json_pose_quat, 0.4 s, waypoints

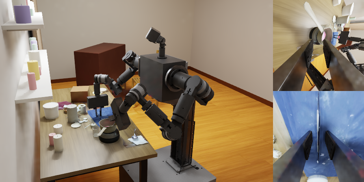R 405 -360 14, 0 2 -100, -100 4 0, 25. L 484 157 207, 0 -70 -72, 0 -72 70, 19. Base. Head -32 60. Camera 974 1346 861, -44 -83 -34, -88 47 0
{"right": {"position": [0.405, -0.360, 0.014], "rotation": [0.006, -0.692, 0.722, 0.005], "gripper": 0.025}, "left": {"position": [0.484, 0.157, 0.207], "rotation": [0.377, 0.926, 0.000, -0.001], "gripper": 0.019}, "base": [0.000, 0.000, 0.000], "head": [-0.550, 1.048]}

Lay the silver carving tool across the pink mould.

{"right": {"gripper": 0.000}, "left": {"position": [0.484, 0.157, 0.206], "rotation": [0.377, 0.926, 0.000, 0.000], "gripper": 0.020}, "base": [0.000, 0.000, -0.001], "head": [-0.548, 1.046]}
